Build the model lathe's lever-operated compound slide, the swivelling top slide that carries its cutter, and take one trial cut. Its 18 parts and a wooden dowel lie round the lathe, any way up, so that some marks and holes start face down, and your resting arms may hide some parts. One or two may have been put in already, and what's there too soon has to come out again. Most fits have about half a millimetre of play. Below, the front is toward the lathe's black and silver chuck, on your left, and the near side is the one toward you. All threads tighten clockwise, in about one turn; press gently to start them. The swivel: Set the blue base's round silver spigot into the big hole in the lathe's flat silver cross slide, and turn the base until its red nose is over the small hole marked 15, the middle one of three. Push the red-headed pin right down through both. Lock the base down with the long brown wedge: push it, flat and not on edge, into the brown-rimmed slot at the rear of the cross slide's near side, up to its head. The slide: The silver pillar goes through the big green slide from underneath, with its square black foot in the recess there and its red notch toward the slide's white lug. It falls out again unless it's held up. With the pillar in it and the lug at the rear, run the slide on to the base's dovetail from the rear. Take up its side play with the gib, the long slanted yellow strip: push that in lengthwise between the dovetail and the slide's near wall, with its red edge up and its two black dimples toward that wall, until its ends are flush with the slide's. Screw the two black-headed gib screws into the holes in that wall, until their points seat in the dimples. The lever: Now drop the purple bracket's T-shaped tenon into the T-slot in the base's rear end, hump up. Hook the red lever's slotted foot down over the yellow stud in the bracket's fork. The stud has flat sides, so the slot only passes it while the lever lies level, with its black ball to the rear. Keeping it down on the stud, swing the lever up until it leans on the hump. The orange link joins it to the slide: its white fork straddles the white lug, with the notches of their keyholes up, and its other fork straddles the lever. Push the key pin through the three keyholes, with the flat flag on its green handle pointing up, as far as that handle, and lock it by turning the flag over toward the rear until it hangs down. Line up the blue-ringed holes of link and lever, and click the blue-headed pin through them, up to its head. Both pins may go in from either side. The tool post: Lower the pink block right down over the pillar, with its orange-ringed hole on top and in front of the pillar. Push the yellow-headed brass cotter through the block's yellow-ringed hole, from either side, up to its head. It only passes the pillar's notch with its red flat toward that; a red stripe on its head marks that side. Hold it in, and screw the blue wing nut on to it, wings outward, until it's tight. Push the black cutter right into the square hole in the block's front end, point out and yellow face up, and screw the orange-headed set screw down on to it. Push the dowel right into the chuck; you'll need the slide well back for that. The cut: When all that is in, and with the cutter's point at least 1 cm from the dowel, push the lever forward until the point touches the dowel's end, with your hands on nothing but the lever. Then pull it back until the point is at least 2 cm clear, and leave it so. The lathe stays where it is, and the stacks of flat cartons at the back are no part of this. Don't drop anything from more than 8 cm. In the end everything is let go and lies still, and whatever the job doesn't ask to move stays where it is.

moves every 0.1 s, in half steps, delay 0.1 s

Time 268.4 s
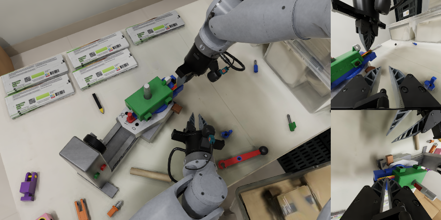C563 R504673360455588484439457433000e568568319 L518682341501533594595528489018e453650236

R504498501
hold
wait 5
R505500504507500509500
R509498510514498515500
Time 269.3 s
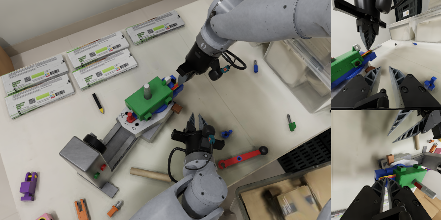C563 R505673360454588486440457433000e569568319 L518682341501533594595528489018e453650236

R515496512515500518500
R513494511515500518500
R516506514519502519500
R519516519522502522500
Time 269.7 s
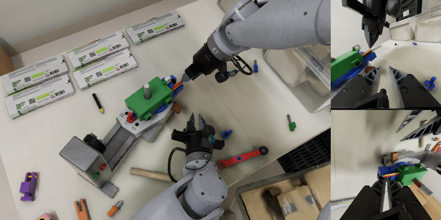C563 R507672363444583496446459427000e578569317 L518682341501533594595528489018e453650236

R514522509521502520500
R506526496517502519500
R498518489509500512500
R497510490
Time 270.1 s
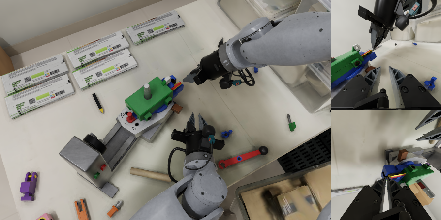C563 R509676365433574508451463421000e585573315 L518682341501533594595528489018e453650236

R494502494
R491500495
R486498491
R483498488
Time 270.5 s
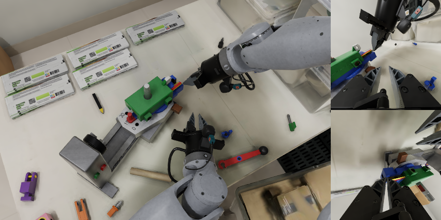C563 R508677364433574508451463421000e585573315 L518682341501533594595528489018e453650236

R479498486
R479496488
R479496486
R479494486
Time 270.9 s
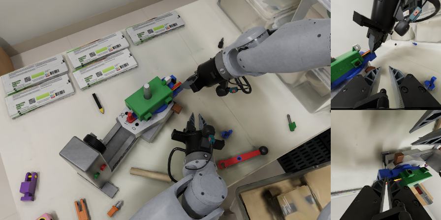C563 R506677361433574508450463421000e585573315 L518682341501533594595528489018e453650236

R479494486
R479496488
R479496488
R481496489
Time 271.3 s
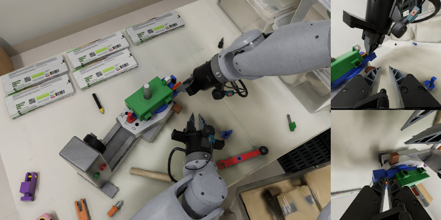C563 R503677359433574508450463421000e585573315 L518682341501533594595528489018e453650236

R484496492
R481494489
R479494486
R479494488
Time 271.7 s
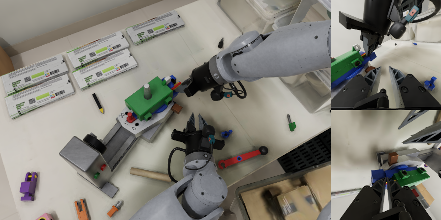C563 R502677358434574509449464422000e584572315 L518682341501533594595528489018e453650236

R476494485
R472494482
R472494482
R474494483499496504500
